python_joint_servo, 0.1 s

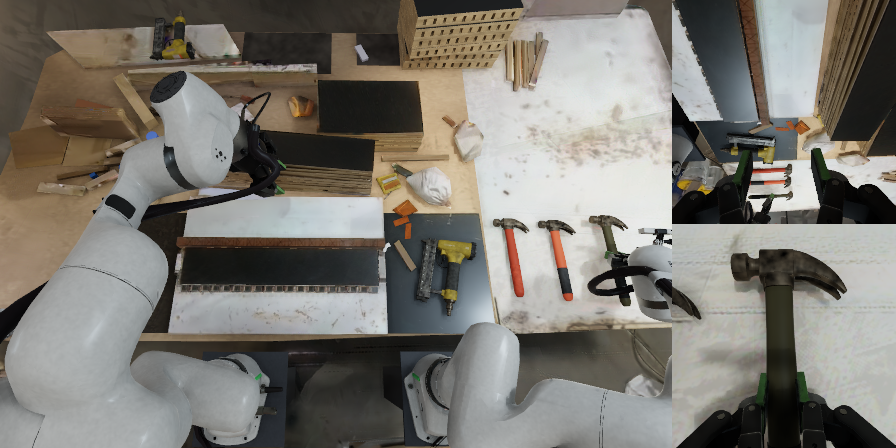R joints 73 -50 -135 -112 -10 159 -66, 355 -848 32, 50 1 -87, -1 -100 -1, 27. L joints -13 -19 6 -132 -22 114 -87, 449 137 350, 0 -38 -93, 100 -1 0, 58. Camera 53 12 1137, 34 -1 -94, 0 -100 1
right.servo_j([1.267, -0.875, -2.360, -1.950, -0.178, 2.774, -1.144])
right.gripper.move(0.027)
left.servo_j([-0.234, -0.326, 0.099, -2.296, -0.382, 1.997, -1.517])
left.gripper.move(0.058)

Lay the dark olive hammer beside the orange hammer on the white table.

right.servo_j([1.267, -0.877, -2.361, -1.948, -0.179, 2.772, -1.147])
right.gripper.move(0.000)
